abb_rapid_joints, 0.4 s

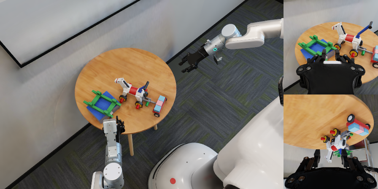R joints 104 66 -125 -100 -110 -13 -28, 458 -192 179, 33 63 -70, -88 48 1, 40. L joints -18 84 56 -111 -65 -15 -1, 448 247 180, 79 -52 -34, -55 -83 -1, 20. Camera 134 358 932, 38 -33 -86, -64 -77 0
T_ROB_R: MoveAbsJ [103.8,66.3,-124.7,-99.9,-110.3,-13.3,-27.8], vmax, fine, tool0;
T_ROB_R: g_MoveTo 39.8;
T_ROB_L: MoveAbsJ [-18.2,84.3,55.7,-110.8,-64.9,-14.9,-1.2], vmax, fine, tool0;
T_ROB_L: g_MoveTo 20.4;

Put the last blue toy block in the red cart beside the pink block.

Stop;
